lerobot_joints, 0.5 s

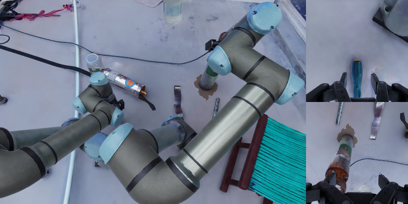R joints 45 -128 110 -96 -70 -41, 377 -287 446, 52 -1 -86, -2 100 -3, 88. L joints 61 -118 153 -121 -99 -61, 222 213 59, -14 -9 -99, -55 84 0, 52. Camera -173 -19 979, 47 2 -88, 4 -100 0
{"right_j1.pos": 45.0, "right_j2.pos": -127.5, "right_j3.pos": 109.6, "right_j4.pos": -96.4, "right_j5.pos": -69.5, "right_j6.pos": -41.3, "right_grip.pos": 100, "left_j1.pos": 61.1, "left_j2.pos": -117.7, "left_j3.pos": 152.6, "left_j4.pos": -121.2, "left_j5.pos": -98.9, "left_j6.pos": -61.2, "left_grip.pos": 59}

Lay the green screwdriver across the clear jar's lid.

{"right_j1.pos": 45.0, "right_j2.pos": -127.5, "right_j3.pos": 109.6, "right_j4.pos": -96.4, "right_j5.pos": -69.5, "right_j6.pos": -41.3, "right_grip.pos": 100, "left_j1.pos": 60.3, "left_j2.pos": -111.4, "left_j3.pos": 155.8, "left_j4.pos": -130.7, "left_j5.pos": -98.9, "left_j6.pos": -62.0, "left_grip.pos": 59}
